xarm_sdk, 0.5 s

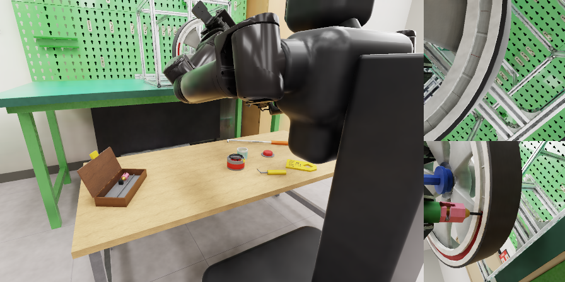R 628 -54 50, 69 58 43, -6 64 -77, 22. L 702 16 257, 99 -7 8, -11 -68 72, 3. Camera -348 493 120, 85 -42 -33, -44 -90 0
right.set_servo_cartesian([628.0, -53.7, 50.3, -60.7, 28.3, -34.9])
right.set_gripper_position(166)
left.set_servo_cartesian([702.0, 15.8, 257.4, 83.5, -43.5, 90.5])
left.set_gripper_position(22)

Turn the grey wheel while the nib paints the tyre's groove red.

right.set_servo_cartesian([628.1, -53.8, 50.4, -60.8, 28.3, -34.9])
right.set_gripper_position(65)
left.set_servo_cartesian([701.4, -9.6, 257.9, 85.1, -44.3, 88.2])
left.set_gripper_position(18)
